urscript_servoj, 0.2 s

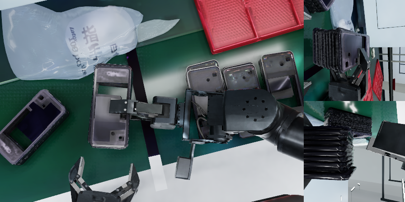R joints -15 -27 59 -79 73 -23 -27, 337 85 126, 30 95 0, 0 0 100, 66. L joints -9 56 -93 -111 28 -26 57, 241 120 107, 89 -31 -34, -33 -94 0, 93. Camera 180 43 1039, 17 -4 -98, -21 -98 0
servoj([-0.2677, -0.4740, 1.0352, -1.3846, 1.2764, -0.4067, -0.4780]) # right
rq_move(97) # right
servoj([-0.1598, 0.9831, -1.6158, -1.9334, 0.4856, -0.4623, 0.9962]) # left
rq_move(33) # left

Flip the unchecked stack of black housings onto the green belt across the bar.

servoj([-0.2692, -0.4758, 1.0383, -1.3809, 1.2774, -0.4118, -0.4851]) # right
rq_move(133) # right
rq_move(32) # left
